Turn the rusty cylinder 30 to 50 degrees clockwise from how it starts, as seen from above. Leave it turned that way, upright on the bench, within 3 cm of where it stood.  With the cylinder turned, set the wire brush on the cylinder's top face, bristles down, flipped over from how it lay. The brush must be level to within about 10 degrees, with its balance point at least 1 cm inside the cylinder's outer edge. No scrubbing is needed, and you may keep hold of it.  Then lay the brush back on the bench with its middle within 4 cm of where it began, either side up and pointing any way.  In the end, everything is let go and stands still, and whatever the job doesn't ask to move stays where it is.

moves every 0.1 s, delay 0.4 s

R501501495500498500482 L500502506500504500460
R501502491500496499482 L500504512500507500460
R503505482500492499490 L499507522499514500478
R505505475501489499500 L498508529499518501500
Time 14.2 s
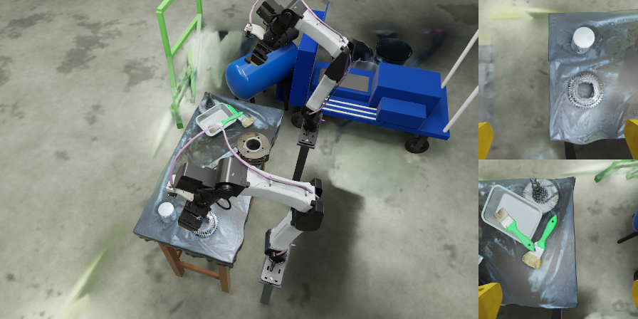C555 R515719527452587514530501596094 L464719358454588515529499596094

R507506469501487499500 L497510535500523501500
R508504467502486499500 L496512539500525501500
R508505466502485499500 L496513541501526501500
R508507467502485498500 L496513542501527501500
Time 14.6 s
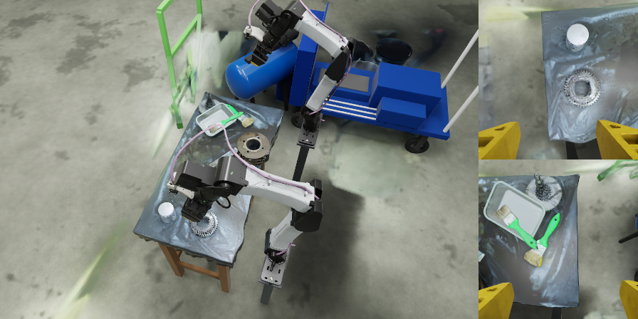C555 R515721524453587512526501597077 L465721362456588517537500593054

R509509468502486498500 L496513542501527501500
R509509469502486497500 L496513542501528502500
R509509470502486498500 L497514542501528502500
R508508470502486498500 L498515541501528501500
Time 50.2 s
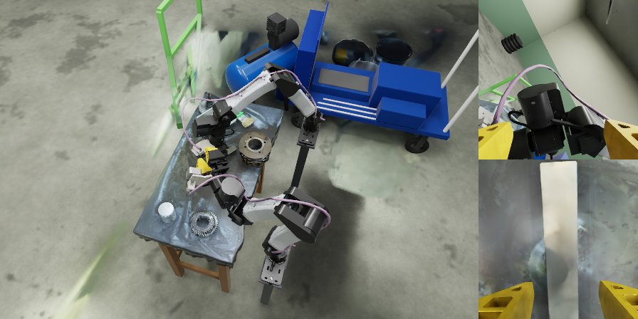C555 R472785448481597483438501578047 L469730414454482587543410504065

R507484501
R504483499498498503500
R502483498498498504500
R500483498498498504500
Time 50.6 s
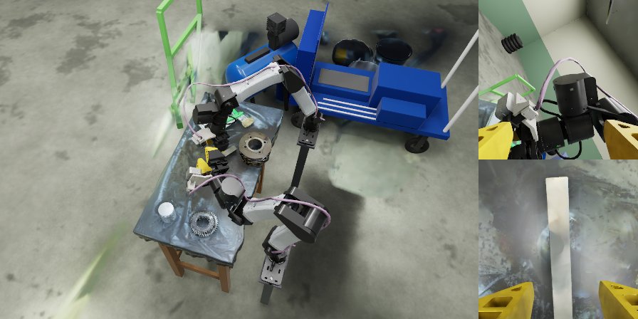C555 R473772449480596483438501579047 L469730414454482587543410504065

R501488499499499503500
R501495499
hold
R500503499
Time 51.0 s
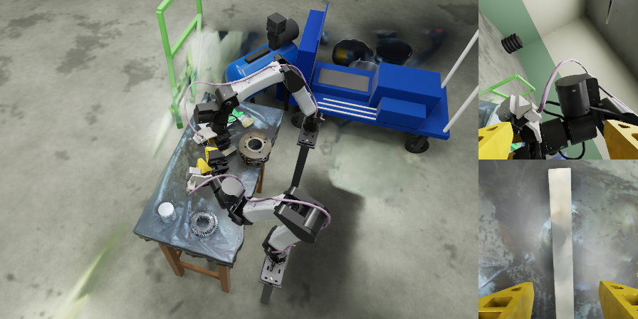C555 R475770450480597483438501578047 L469730414454482587543410504065

R500502499
R500503499
R500502499
R500502499
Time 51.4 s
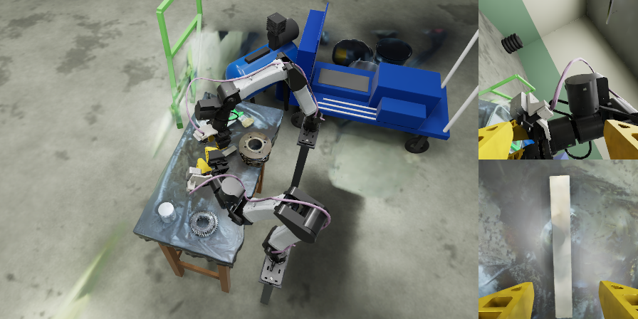C555 R475767450478596483437500578047 L469730414454482587543410504065

R500502499
R500502499
R500502500
R500502500
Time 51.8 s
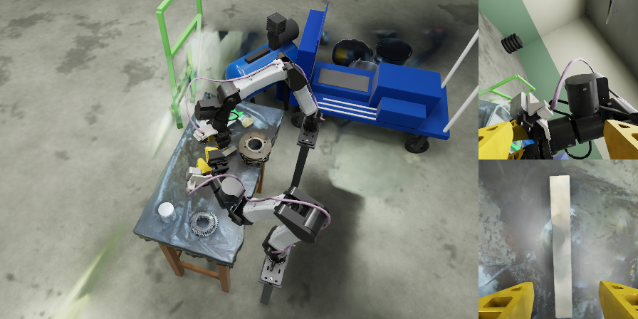C555 R475767450478596483437500578047 L469730414454482587543410504065

R500502500
R500502499
R500502500
hold
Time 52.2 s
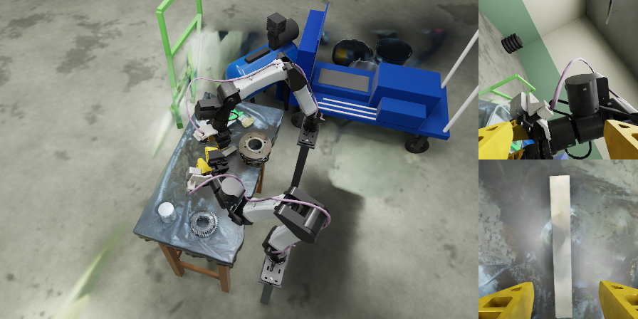C555 R475767450478596483437500578047 L469730414454482587543410504065

hold
hold
hold
hold
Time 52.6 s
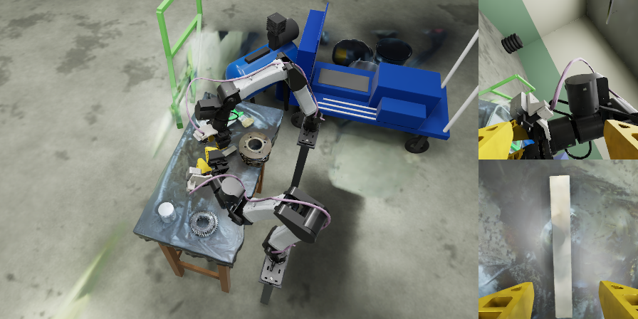C555 R475767450478596483437500578047 L469730414454482587543410504065

done
